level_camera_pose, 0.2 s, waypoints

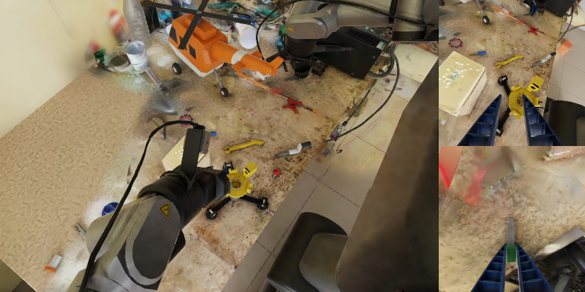R 282 719 680, 21 97 13, -20 -9 98, 14. L -5 564 245, 38 67 63, 92 -28 -26, 30. Camera 733, 0 88 48, 100 0 0
R571680420521597513480491598014 L499641311538567563592472474030

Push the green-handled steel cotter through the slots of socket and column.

R570680420521597513480491598000 L501642310532567567595472483029
